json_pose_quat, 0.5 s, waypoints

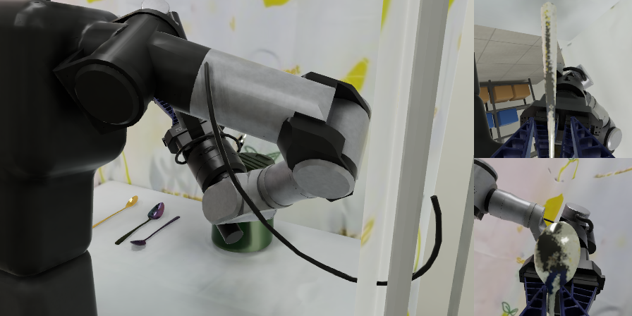R 311 -68 387, 45 75 49, 65 -65 40, 13. L 345 -55 346, -49 -61 -62, 61 -75 26, 35. Camera -531 -649 634, 83 44 -34, 47 -88 0
{"right": {"position": [0.311, -0.068, 0.387], "rotation": [0.239, -0.370, -0.346, -0.828], "gripper": 0.013}, "left": {"position": [0.345, -0.055, 0.346], "rotation": [0.251, 0.865, 0.250, -0.355], "gripper": 0.035}}

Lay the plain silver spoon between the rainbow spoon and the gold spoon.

{"right": {"gripper": 0.000}, "left": {"position": [0.345, -0.054, 0.344], "rotation": [0.249, 0.865, 0.252, -0.354], "gripper": 0.031}}
